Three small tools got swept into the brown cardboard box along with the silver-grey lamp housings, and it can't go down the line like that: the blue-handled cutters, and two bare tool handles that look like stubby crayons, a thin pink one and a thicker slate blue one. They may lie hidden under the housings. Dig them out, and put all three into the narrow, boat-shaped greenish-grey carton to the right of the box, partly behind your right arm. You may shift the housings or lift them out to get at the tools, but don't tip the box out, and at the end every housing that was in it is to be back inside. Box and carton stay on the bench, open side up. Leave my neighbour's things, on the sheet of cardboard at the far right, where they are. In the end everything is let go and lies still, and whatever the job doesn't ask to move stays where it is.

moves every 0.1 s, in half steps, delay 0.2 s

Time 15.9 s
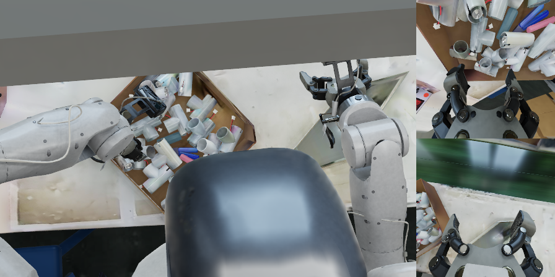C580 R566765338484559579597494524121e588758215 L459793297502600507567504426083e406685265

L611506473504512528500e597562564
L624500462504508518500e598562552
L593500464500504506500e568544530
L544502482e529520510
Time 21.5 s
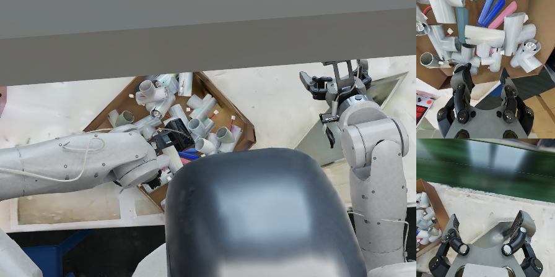C580 R566765338484559579597494524121e588758215 L471797283503600503548501412059e405694263

L509498515497538508500
L511498513495538508500
L509498515495536508491
L511498515496536506491
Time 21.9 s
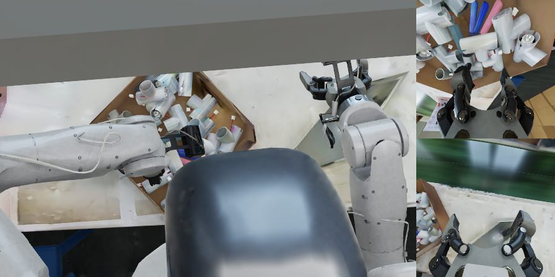C580 R566765338484559579597494524121e588758215 L473796285498600498517499402059e412692269

L509498513496538506494
L509498513497538508500
L511498513497538508500
L511496513495538508500
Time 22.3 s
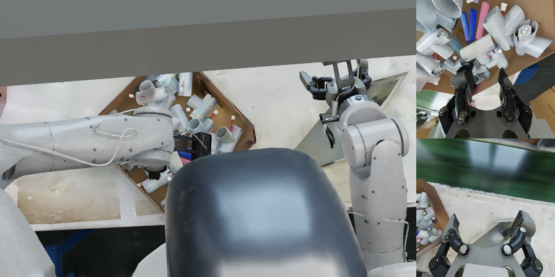C580 R566765338484559579597494524121e588758215 L474796288493600496490495401050e418690273

L511498515495536508500
L511498515498536506500
L511498513496538506500
L511498513495538508500
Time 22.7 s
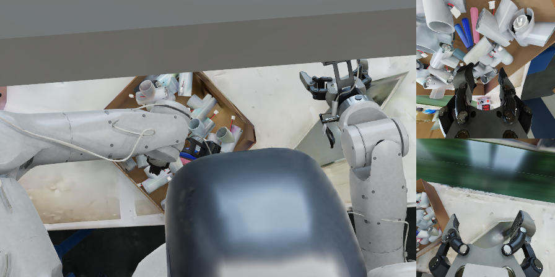C580 R566765338484559579597494524121e588758215 L476796290487599495466491406050e424689277

L511498513497538508500
L511498511496538506500
L511498511496536506500
L511498513496536506500e545478514
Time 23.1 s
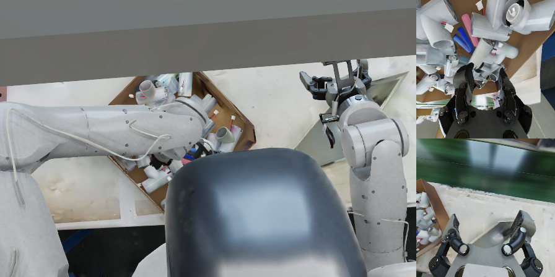C580 R566765338484559579597494524121e588758215 L478795293480598496439484422050e432688280

L511498513495538508500e549472514
L507496517497538510500
L509498513495538508500
L511498511496538506500e561460509
